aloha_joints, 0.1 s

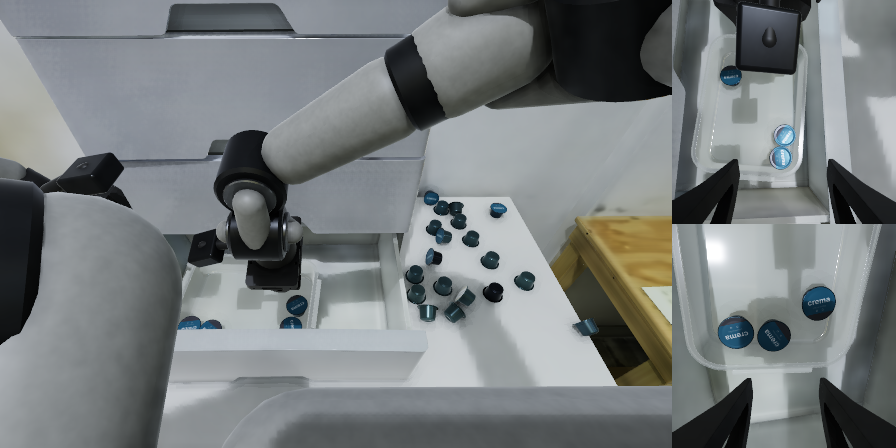R joints -96 -8 -97 -90 88 55 8, 366 142 166, 23 3 -97, 97 0 23, 42. L joints -24 127 -38 -123 46 -31 -64, 334 319 259, 0 -61 -79, -100 0 0, 56. Torso joints 580. Base. Camera 64 61 589, 70 0 -72, 0 -100 0
[-0.414, 2.210, -0.662, -2.141, 0.803, -0.541, -1.119, 0.63, -1.684, -0.140, -1.685, -1.562, 1.544, 0.963, 0.138, 0.46, 0.580, 0.000, 0.000, 0.000]

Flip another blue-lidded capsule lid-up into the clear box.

[-0.414, 2.210, -0.662, -2.141, 0.803, -0.541, -1.119, 0.62, -1.720, -0.027, -1.684, -1.665, 1.534, 0.959, 0.112, 0.46, 0.580, 0.000, 0.000, 0.000]
